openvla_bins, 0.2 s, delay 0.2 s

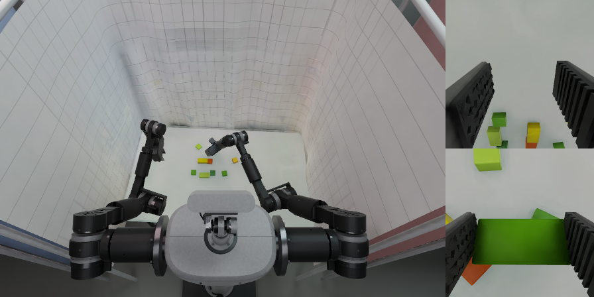R -57 -1 1516, -31 12 94, 76 -56 32, 56. L -330 39 1429, 7 51 85, 0 -86 52, 41. Camera 1357, 2 -53 -85

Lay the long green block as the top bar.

124 122 135 138 135 149 145 128 128 128 128 128 128 131
